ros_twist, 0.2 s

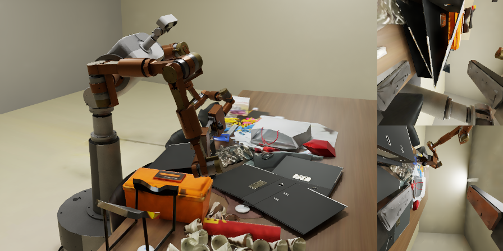R 654 -309 311, -14 99 0, -8 -1 100, 60. L 543 141 161, -23 -91 -35, -9 -33 94, 60. Base. Camera 1022 -1720 902, -28 90 -34, 95 30 0

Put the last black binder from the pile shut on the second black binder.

finished: true
